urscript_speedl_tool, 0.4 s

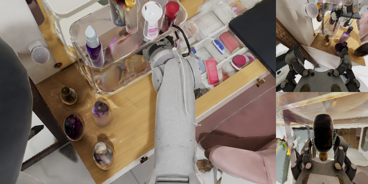R 26 870 511, -25 56 79, -95 0 -31, 77. L -287 826 268, 57 24 79, 82 -3 -57, 121. Camera 953, 0 93 36, 100 0 0

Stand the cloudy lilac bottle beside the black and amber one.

speedl(in_tool([0.021, 0.001, -0.110, 0.00, 0.00, 0.00]), a=5) # right
rq_move(91) # right
speedl(in_tool([0.000, 0.000, 0.000, 0.00, 0.00, 0.00]), a=5) # left
rq_move(0) # left
